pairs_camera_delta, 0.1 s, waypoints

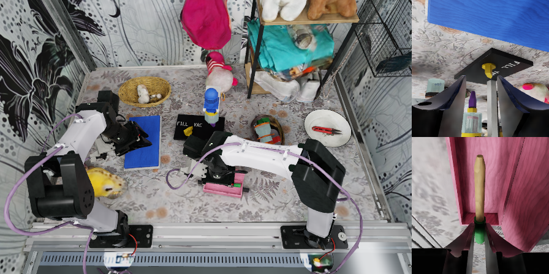R 79 156 824, 6 51 86, 16 -85 49, 11. L -214 13 868, 28 38 88, -44 -77 47, 34. Camera 852, -3 -50 -86

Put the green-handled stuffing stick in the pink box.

R: position x=-2 y=+10 z=+16 rotation rx=+0.3 ry=-0.7 rz=+0.5 grip=-11 | L: position x=+1 y=+0 z=+0 rotation rx=+0.3 ry=+0.1 rz=+0.5 grip=+1
